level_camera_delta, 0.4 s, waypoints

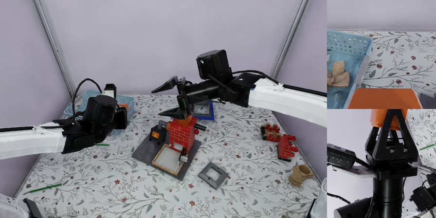R -13 359 463, -93 35 9, 30 88 -36, 73. L -166 456 535, 12 36 92, 99 -7 -10, 48. Camera 678, 0 64 77, 100 1 0

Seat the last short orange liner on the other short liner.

R500500500500500500501 L540448468519502471487
